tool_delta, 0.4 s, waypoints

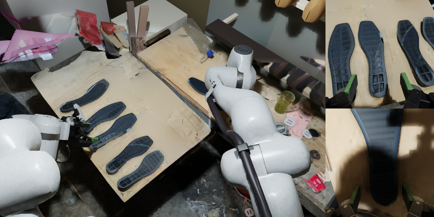R 301 1146 671, 2 99 -11, 72 7 69, 74. L -295 1098 508, 60 75 28, 51 -8 -86, 74. Camera 1206, 0 87 49, 100 0 0

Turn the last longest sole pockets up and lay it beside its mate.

R501504504500500500460 L562515477477530479501
